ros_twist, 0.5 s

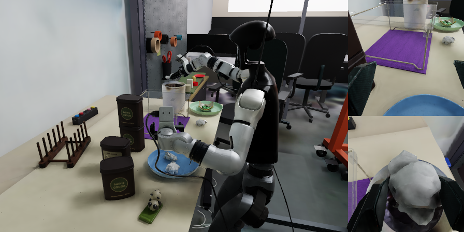R 436 -383 199, 85 -13 -51, -16 -99 0, 53. L 286 108 140, 33 -93 -16, -94 -33 0, 85. Camera -10 859 506, 31 -87 -38, -94 -34 0

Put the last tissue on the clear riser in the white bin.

right_twist: {linear: {x: 0.000, y: -0.004, z: -0.029}, angular: {x: 0.00, y: -0.01, z: -0.02}}
right_gripper: {position: 0.012}
left_twist: {linear: {x: 0.000, y: 0.000, z: 0.000}, angular: {x: 0.00, y: 0.00, z: 0.00}}
left_gripper: {position: 0.085}
